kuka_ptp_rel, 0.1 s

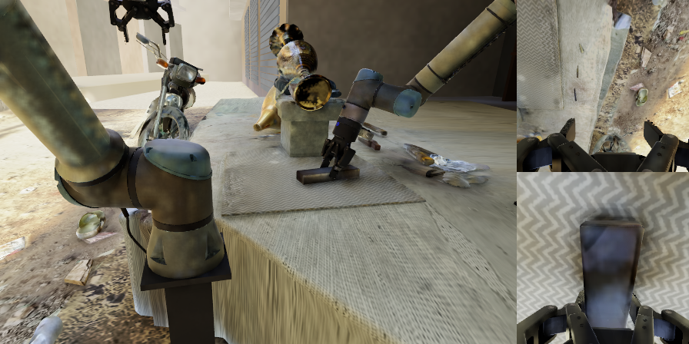R joints 127 -70 119 -152 -71 -55, 313 35 47, -3 38 -92, -100 -9 0, 57. L joints 74 -128 112 -105 -81 -14, 371 546 427, 52 2 -86, -1 100 1, 88. Camera -588 450 369, 93 -20 -31, -21 -98 0

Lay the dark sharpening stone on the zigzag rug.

R: PTP_REL {A1 0.00, A2 0.10, A3 0.03, A4 -0.15, A5 0.00, A6 0.00}
R: GRIP(17.1)
